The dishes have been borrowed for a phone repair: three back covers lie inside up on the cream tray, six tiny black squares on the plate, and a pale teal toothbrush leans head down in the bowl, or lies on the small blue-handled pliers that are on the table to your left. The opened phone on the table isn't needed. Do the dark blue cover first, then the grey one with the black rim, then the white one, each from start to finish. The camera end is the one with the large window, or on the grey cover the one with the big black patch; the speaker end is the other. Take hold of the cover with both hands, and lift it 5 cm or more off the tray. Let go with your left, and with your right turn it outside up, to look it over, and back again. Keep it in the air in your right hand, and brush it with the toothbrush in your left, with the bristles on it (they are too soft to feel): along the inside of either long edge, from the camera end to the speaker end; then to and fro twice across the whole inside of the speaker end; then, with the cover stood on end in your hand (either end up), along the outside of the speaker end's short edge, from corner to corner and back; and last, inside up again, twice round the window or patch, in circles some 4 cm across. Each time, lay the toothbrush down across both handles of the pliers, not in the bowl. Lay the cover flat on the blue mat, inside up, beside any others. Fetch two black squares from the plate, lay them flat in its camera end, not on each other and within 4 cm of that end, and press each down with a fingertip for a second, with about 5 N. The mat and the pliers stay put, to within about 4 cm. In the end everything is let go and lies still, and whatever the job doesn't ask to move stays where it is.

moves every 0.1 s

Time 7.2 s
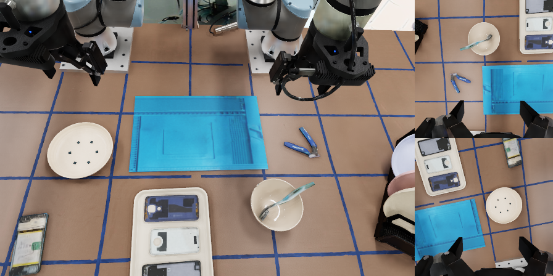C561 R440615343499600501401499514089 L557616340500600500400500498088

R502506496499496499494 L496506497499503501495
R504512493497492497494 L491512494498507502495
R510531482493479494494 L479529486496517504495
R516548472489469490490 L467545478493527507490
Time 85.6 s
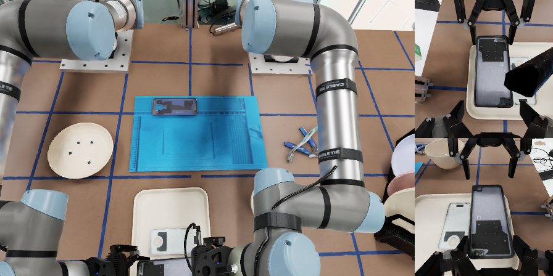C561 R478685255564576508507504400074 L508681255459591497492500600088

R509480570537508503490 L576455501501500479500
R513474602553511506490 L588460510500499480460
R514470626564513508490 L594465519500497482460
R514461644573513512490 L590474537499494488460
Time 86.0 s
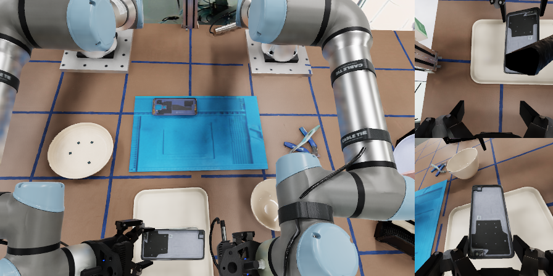C561 R480681276562572532498542409074 L528672257474596497491500600084

R514451654578513514490 L583483554499491494490
R512440656580511518490 L575490568498488500460
R510430655582509520490 L568495579497486505469
R508420648583506523490 L564498586496485508484
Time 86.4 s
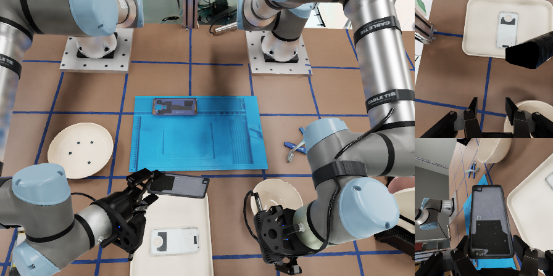C561 R481669313557548567480587455074 L546669272476597494482502598047

R506413641584503525490 L562500589496484509484
R504405627585499527490 L560501591495484510488
R503400615586495529490 L560501592495484510500
R502394596588490530490 L559502592495484511500
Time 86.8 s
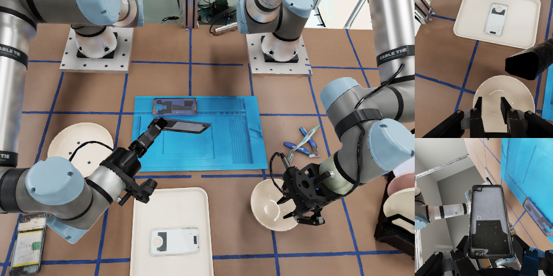C561 R481648346551505586457588520074 L561669294470594487469504595033

R501390579589486530490 L559502592496484511500
R501391554589482529490 L559502591496484511500
R501394533588479527490 L559502591496484510500
R501414514575480522490 L559502590496484510500
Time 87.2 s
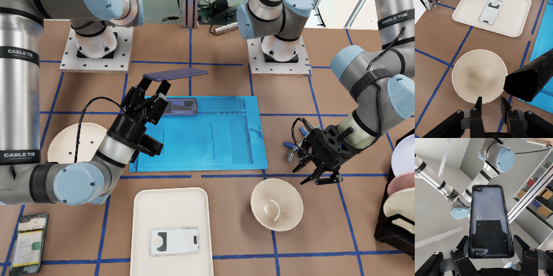C561 R480623362546456577433541563074 L575670316464591479456504590033

R502434502562482517490 L559502590495483510500
R502464508532490506490 L558502590495483510500
R502487519506499498490 L558502590495483510500
R502515537474509485490 L558503589495484510500
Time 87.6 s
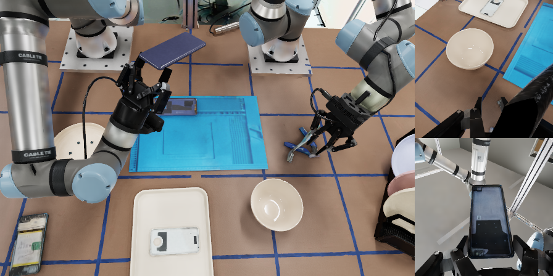C561 R481613364544436563425512565074 L589671338460586470444503583033

R501534551450517476490 L557505588496484510500
R502553555432520465490 L551512580496486509500
R502565552421520458490 L546518572497488508500
R504573539415517452490 L536530557498491506500
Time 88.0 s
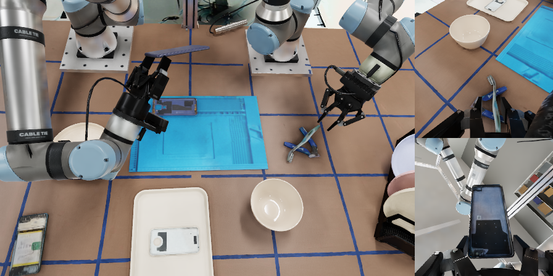C561 R480624376542460582445560557074 L602673358458582462434501575033

R505576526412512448490 L528540546498494504500
R507575507411506445490 L521545534499497503500
R508572492411500444490 L516547526
R510563474411492444490 L511540519
